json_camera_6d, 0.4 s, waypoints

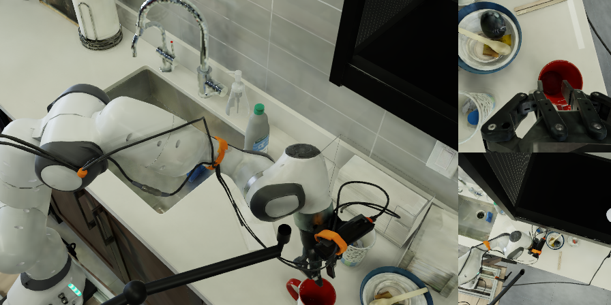R 223 290 1133, 23 86 46, -82 43 -38, 31. Camera 1203, 0 -65 -76
{"arm": {"position": [0.223, 0.290, 1.133], "rotation": [0.524, 0.294, -0.800, -0.820, 0.427, -0.380], "gripper": 0.031}}

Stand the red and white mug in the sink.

{"arm": {"position": [0.241, 0.295, 1.141], "rotation": [0.544, 0.298, -0.785, -0.805, 0.450, -0.387], "gripper": 0.032}}
